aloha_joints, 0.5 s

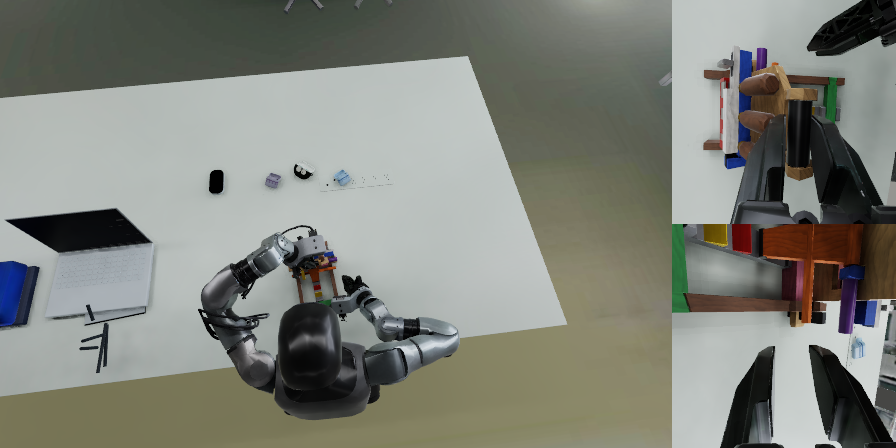R joints -29 -63 59 -54 -29 53 21, 239 -77 79, 65 43 -63, 66 10 75, 21. L joints -111 51 -70 -1 -65 69 -49, 272 15 185, -5 -48 -88, -98 -14 13, 15. Camera 24 -35 1083, 38 -3 -93, -7 -100 0
[-1.932, 0.888, -1.229, -0.014, -1.140, 1.211, -0.861, 0.18, -0.512, -1.095, 1.027, -0.934, -0.498, 0.925, 0.358, 0.26]

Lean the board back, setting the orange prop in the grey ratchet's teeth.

[-1.894, 0.899, -1.187, -0.072, -1.219, 1.253, -0.778, 0.00, -0.512, -1.095, 1.027, -0.934, -0.498, 0.925, 0.358, 0.27]
